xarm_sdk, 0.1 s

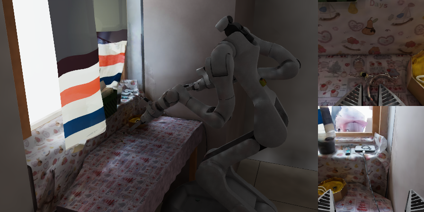R 334 -275 217, 93 -4 -37, -4 -100 1, 119. L 531 20 39, 73 -4 -69, -6 -100 0, 24. Camera -281 1666 847, 34 -87 -34, -93 -36 0
right.set_servo_cartesian([333.8, -275.4, 217.0, 178.3, -68.2, -0.9])
right.set_gripper_position(842)
left.set_servo_cartesian([531.1, 20.0, 39.0, -180.0, -46.6, -3.2])
left.set_gripper_position(169)

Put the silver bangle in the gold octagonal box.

left.set_servo_cartesian([534.4, 19.7, 36.1, -180.1, -46.1, -3.6])
left.set_gripper_position(136)
